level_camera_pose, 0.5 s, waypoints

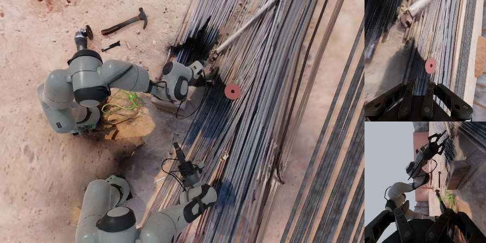R -31 1068 -30, -40 0 92, 0 100 0, 88. L 174 1187 299, 68 73 -4, 72 -68 -10, 31. Camera 1305, 1 100 7, 100 -1 0
R492767243460500592500600500088 L543797325568573496572432490031

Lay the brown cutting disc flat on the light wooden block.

L563811322571571498571429498030
